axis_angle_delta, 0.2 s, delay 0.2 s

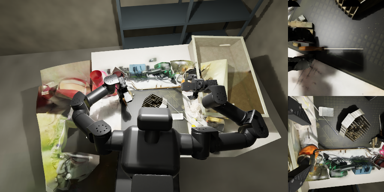R 416 -249 281, 39 18 -90, 91 8 41, 108. L 430 213 17, 0 0 -100, -47 88 0, 34. Camera -190 30 1275, 47 2 -88, 4 -100 0

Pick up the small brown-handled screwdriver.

right position: 0.0 0.0 0.0; rotation: -0.25 -0.62 -0.74 0.1
left position: 0.0 0.0 -0.3; rotation: 0.12 -0.09 0.99 0.2; gripper: 3.2
